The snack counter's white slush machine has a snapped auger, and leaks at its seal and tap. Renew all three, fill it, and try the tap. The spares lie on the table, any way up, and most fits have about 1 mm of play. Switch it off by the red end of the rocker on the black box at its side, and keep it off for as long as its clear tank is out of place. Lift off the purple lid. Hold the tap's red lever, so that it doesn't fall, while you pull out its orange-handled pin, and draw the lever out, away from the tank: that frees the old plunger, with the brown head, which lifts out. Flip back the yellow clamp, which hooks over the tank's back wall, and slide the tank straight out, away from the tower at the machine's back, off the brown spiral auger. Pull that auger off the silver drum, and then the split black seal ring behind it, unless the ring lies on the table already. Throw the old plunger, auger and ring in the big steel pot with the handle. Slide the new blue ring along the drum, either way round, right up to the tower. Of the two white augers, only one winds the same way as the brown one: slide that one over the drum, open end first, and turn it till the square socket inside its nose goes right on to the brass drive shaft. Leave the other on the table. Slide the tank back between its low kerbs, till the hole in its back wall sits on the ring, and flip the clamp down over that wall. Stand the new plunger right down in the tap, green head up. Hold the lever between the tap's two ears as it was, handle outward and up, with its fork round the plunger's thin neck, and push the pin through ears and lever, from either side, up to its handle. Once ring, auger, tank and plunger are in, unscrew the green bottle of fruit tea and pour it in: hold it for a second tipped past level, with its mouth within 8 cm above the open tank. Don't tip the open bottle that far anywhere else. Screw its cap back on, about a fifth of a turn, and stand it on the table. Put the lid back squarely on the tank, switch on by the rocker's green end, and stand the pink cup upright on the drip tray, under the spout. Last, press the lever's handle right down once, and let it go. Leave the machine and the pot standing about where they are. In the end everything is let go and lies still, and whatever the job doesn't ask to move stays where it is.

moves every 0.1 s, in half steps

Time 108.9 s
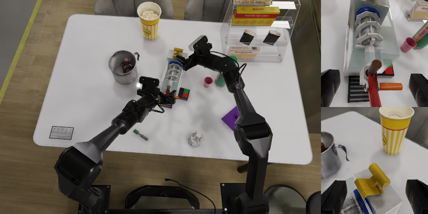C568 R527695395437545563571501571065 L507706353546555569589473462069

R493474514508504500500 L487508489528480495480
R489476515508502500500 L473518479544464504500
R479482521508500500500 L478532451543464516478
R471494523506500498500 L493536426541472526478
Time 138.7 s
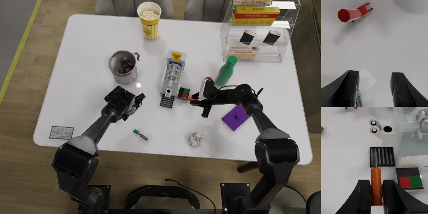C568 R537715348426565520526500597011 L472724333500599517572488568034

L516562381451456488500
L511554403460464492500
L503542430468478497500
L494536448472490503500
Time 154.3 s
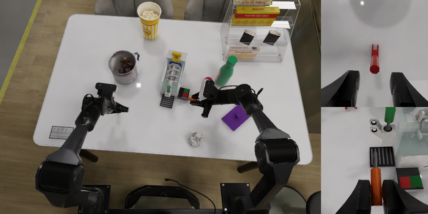C568 R537715348426565520526500597011 L452720340507592539598500482033

hold
hold
hold
L503520512502500500500
L503542524506500498500
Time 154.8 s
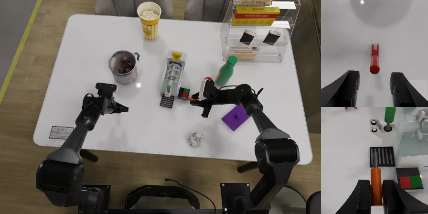C568 R537715348426565520526500597011 L452722341507592538598500482033

L503556528506500498500
L503562524
L503554512500500500500
L502546504
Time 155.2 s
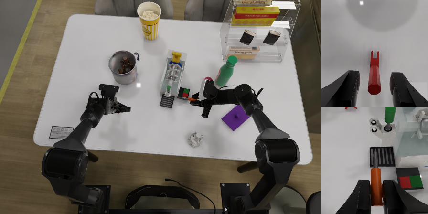C568 R537715348426565520526500597011 L453731344508592539598499483033

L502528500
L500514500
hold
hold
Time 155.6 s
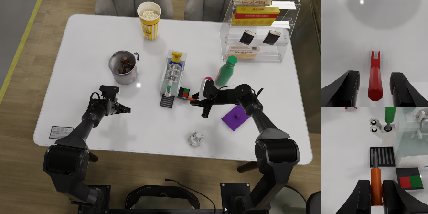C568 R537715348426565520526500597011 L453733345508592539599499483033

hold
L500500498500500500474
L502500498500500500474
L504476492500502498486
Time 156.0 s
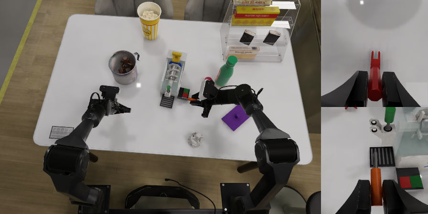C568 R537715348426565520526500597011 L453733345508592539599499483013

L507450486500504496494
L541424478519512485494
L573408475541520474494
L607414483553522470490
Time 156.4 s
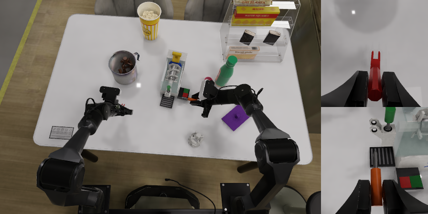C568 R537715348426565520526500597011 L460724341518586548597492476013

L628426494557518471490
L624440502549512476490
L610448505543508480490
L592460500533506486490
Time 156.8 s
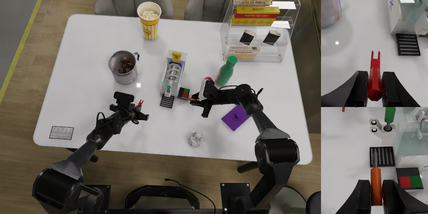C568 R537715348426565520526500597011 L479717340533569564593487466013

L580470492528506489490
L571470483532498495490
L545474486526494499490
L541470480532486504490
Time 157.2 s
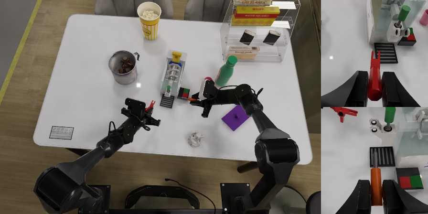C568 R537715348426565520526500597011 L491715336536559572592488464013

L557470483536482506490
L581468484540480508490
L578490494526482509490
L568504501512484509490
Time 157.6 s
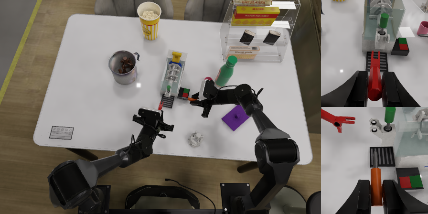C568 R537715348426565520526500597011 L501714333525550583596496473013

L544500506506490506490
L524492507506496504490
L514484507508502504490
L514480509510504504490
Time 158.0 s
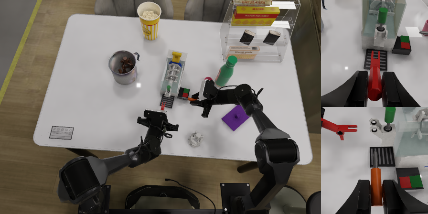C568 R537715348426565520526500597011 L504716333520551584598497479013

L514480507510506502490
L516480507510506502490
L514482505508506502490
L510488504506504502490
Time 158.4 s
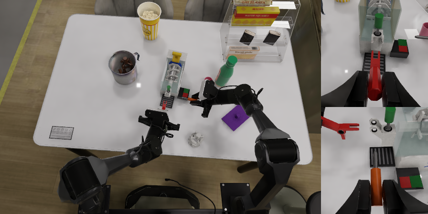C568 R537715348426565520526500597011 L505714334521549585597498477013

L506494502
L502498502
hold
hold
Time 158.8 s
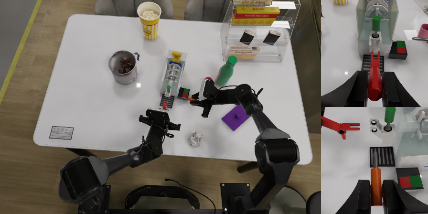C568 R537715348426565520526500597011 L506713334521548585597499476013

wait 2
L498498506
L499496512500498498490
L499496516
L501498518500496498490
L501500518
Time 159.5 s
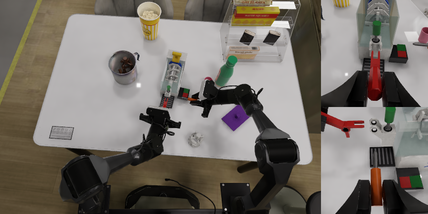C568 R537715348426565520526500597011 L506713336521547586597499477013

L501502514500496498490
L500502508
L498502504
L496500504
